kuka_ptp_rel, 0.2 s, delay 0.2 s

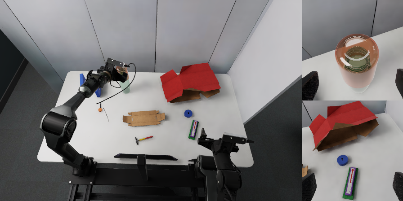R joints -5 0 -31 0 63 8, 106 -317 264, 88 -9 -46, -16 -98 -11, 94. L joints -17 97 -73 -5 20 5, 467 158 241, 74 -22 -63, -30 -95 -2, 94. Camera -158 -40 978, 51 1 -86, 2 -100 0

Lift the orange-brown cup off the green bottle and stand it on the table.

L: PTP_REL {A1 -0.03, A2 2.21, A3 -1.29, A4 -0.17, A5 -0.98, A6 0.13}
